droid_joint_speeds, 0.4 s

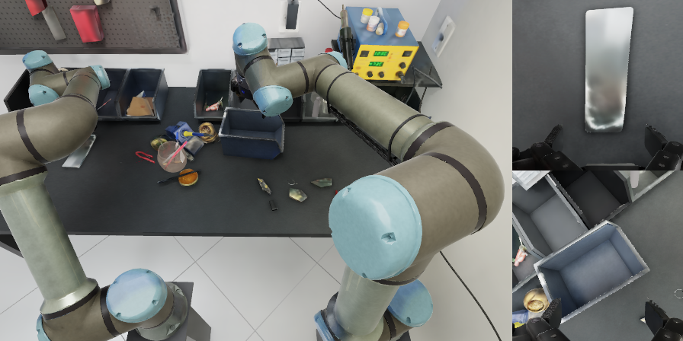R joints 115 -79 91 -120 -98 -118, 543 48 277, 32 -1 -95, -58 -79 -19, 88. L joints 113 -45 66 -112 -90 31, 654 729 62, 0 1 -100, 12 99 1, 87. Camera -149 26 928, 57 1 -82, 1 -100 -1

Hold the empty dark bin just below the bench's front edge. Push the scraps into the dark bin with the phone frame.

[0.16, 0.83, -0.68, -0.07, -0.06, -0.85, 0.00, 0.00, 0.00, 0.00, 0.00, 0.00, 0.00, 0.00]
